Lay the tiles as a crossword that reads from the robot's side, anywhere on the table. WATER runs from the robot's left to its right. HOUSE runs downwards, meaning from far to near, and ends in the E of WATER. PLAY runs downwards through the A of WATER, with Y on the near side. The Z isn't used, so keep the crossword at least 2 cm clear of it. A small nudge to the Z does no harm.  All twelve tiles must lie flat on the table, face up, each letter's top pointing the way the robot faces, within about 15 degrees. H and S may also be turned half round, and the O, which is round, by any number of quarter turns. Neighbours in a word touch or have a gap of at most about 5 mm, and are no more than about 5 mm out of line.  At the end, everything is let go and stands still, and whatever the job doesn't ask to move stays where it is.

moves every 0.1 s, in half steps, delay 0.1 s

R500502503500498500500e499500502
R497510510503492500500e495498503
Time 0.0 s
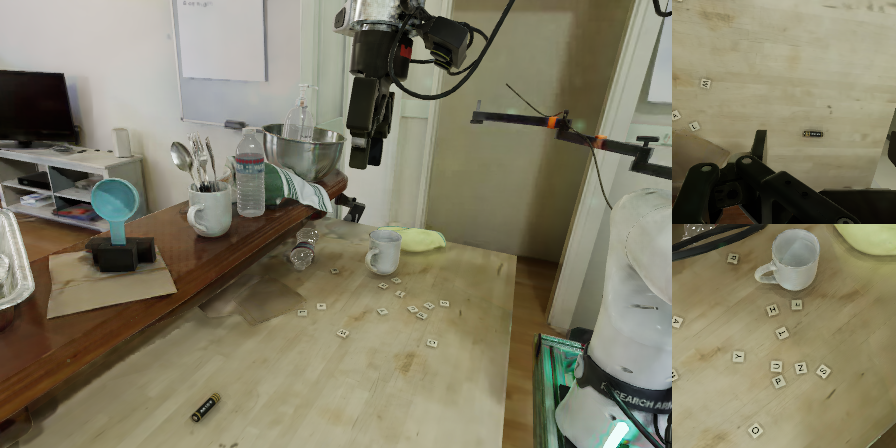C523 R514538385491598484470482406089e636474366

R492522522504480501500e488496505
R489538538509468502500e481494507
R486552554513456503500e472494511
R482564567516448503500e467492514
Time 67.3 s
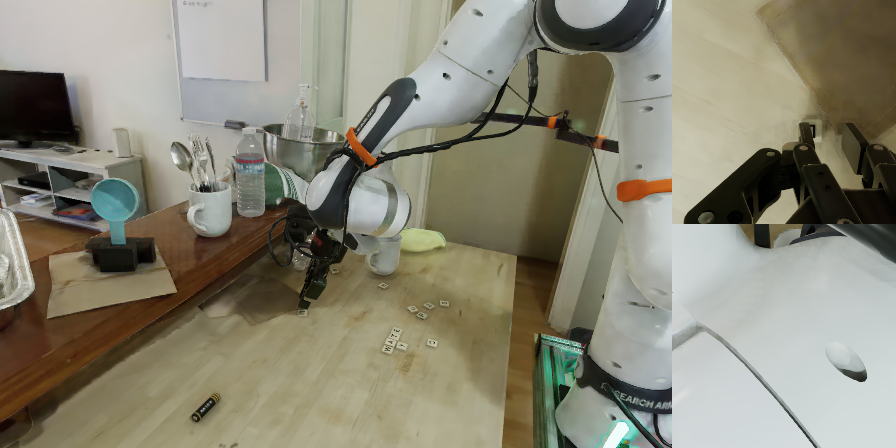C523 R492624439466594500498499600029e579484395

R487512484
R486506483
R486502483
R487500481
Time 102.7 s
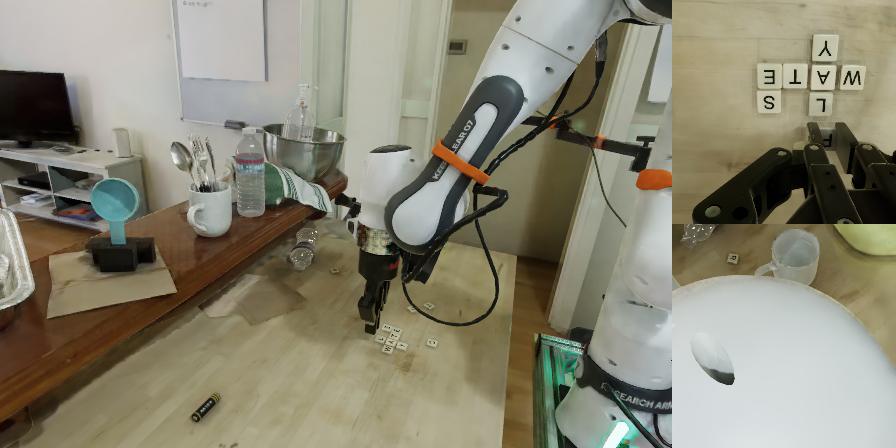C523 R527625419499600499460498408017e597474384

R495516506
R493510508
R491506508
R492502509
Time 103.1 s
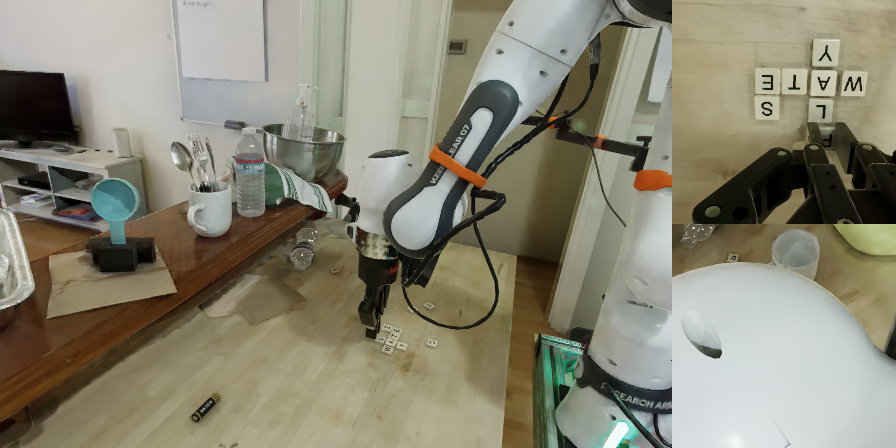C523 R527627418500600498461498408017e596475385

R492498509
R492498509
R492498509
R493498508
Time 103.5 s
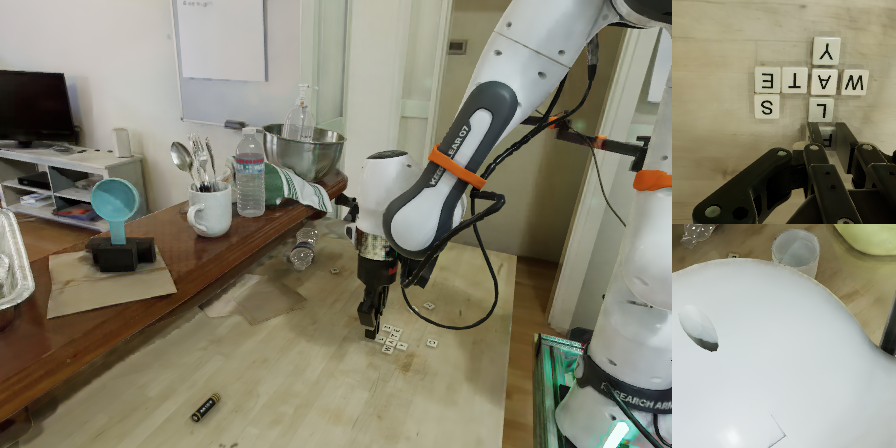C523 R527627418500600499461499408017e595475386

R498500506
hold
hold
hold
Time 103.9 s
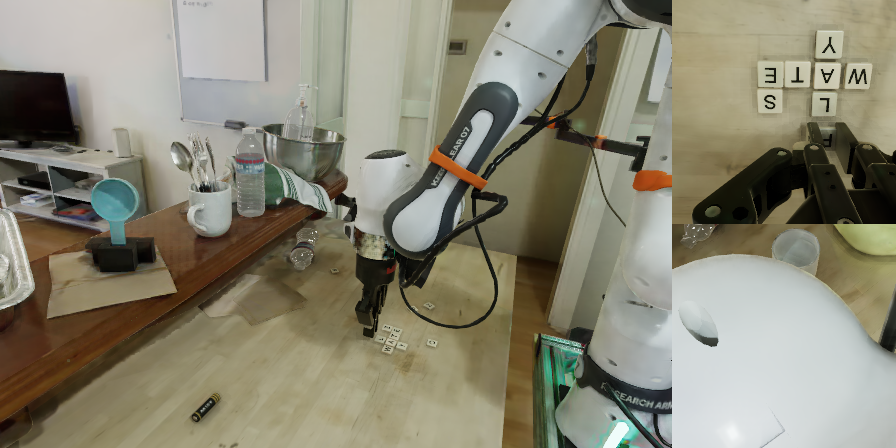C523 R526627419500600500460500408017e595475386

hold
hold
R500504500
R500510500
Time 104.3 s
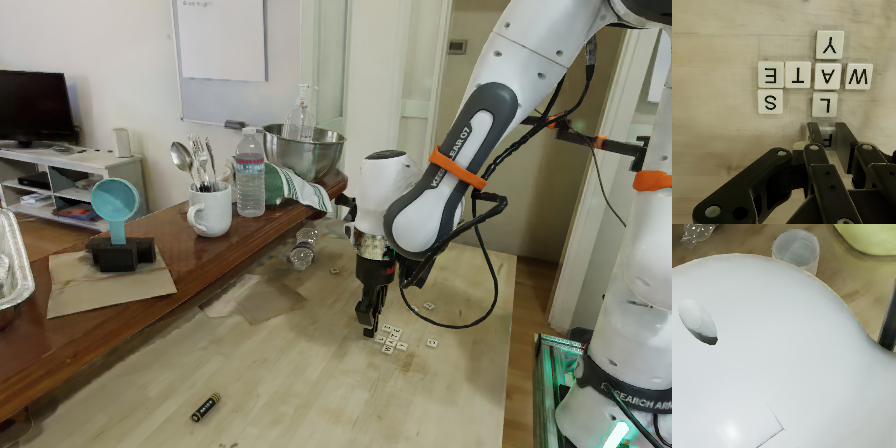C523 R526627419500600500460500408017e595475386

R503512500
R505514497
R505510497
R504506498
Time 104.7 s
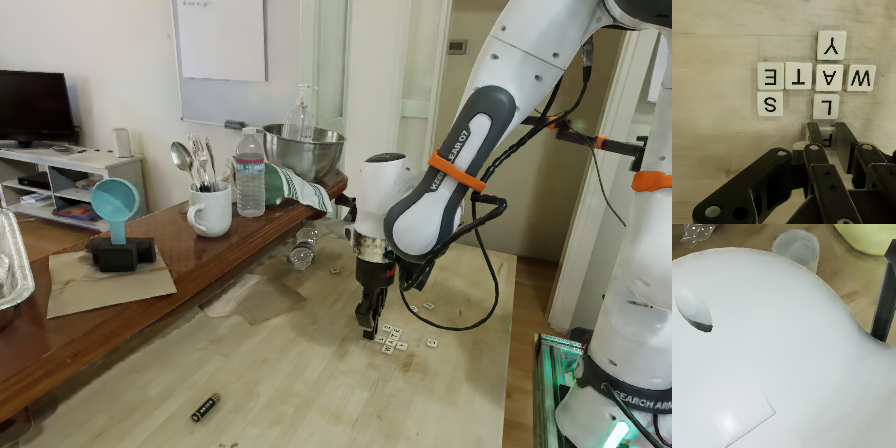C523 R526628419500600500460500408017e594476387

R504502498
R504500498
R504500498
R504500498
R504500498
R504500498
R504500498
R504500498
R504500498
hold
